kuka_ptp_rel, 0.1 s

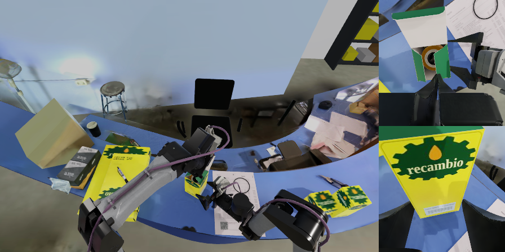R joints 46 113 28 80 -3 0, 301 16 58, 65 75 -10, 76 -65 -1, 74. L joints -42 97 97 -55 -4 -5, 307 42 216, 47 -33 -82, -58 -81 0, 0. Camera -63 73 885, 66 2 -75, 4 -100 1

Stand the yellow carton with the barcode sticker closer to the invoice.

R: PTP_REL {A1 -0.02, A2 0.43, A3 -0.02, A4 0.46, A5 -0.03, A6 0.00}
R: GRIP(34.6)
L: PTP_REL {A1 -0.23, A2 0.38, A3 0.02, A4 0.00, A5 -0.58, A6 -1.14}
